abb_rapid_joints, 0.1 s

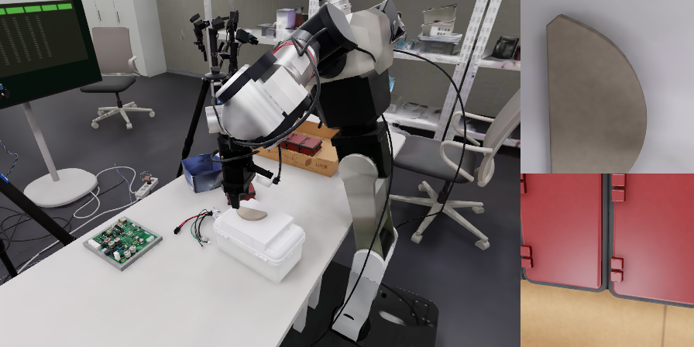R joints 6 -84 23 -130 -34 50 57, 218 -346 175, 27 0 -96, -96 -2 -27, 88. L joints 21 77 -4 -140 -124 -72 31, 120 333 204, -7 -1 -100, -25 97 1, 67. Camera -332 924 745, 46 -71 -53, -84 -54 0
T_ROB_R: MoveAbsJ [6.1,-83.6,22.8,-130.5,-33.5,50.3,56.5], vmax, fine, tool0;
T_ROB_R: g_MoveTo 87.8;
T_ROB_L: MoveAbsJ [20.6,77.1,-3.6,-140.4,-124.2,-72.0,30.7], vmax, fine, tool0;
T_ROB_L: g_MoveTo 66.8;

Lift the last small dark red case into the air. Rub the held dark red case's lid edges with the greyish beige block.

T_ROB_R: MoveAbsJ [6.0,-83.1,23.0,-130.9,-33.0,50.5,56.5], vmax, fine, tool0;
T_ROB_R: g_MoveTo 87.6;
T_ROB_L: g_MoveTo 67.1;
